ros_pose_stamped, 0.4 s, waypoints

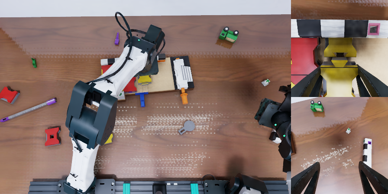R 247 -338 205, 67 -24 -70, -33 -94 1, 63. L 443 56 66, 26 4 -96, 11 -99 -1, 52. Camera 54 30 794, 35 2 -93, 0 -100 -2
right_pose: {position: {x: 0.2468, y: -0.3375, z: 0.2054}, orientation: {x: 0.909, y: -0.155, z: 0.381, w: 0.068}}
right_gripper: {position: 0.0625}
left_pose: {position: {x: 0.4433, y: 0.0560, z: 0.0661}, orientation: {x: -0.990, y: -0.056, z: -0.132, w: 0.011}}
left_gripper: {position: 0.0524}

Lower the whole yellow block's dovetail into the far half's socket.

right_pose: {position: {x: 0.2469, y: -0.3375, z: 0.2053}, orientation: {x: 0.909, y: -0.156, z: 0.381, w: 0.068}}
right_gripper: {position: 0.0621}
left_pose: {position: {x: 0.4451, y: 0.0552, z: 0.0682}, orientation: {x: -0.988, y: -0.056, z: -0.141, w: 0.008}}
left_gripper: {position: 0.0113}
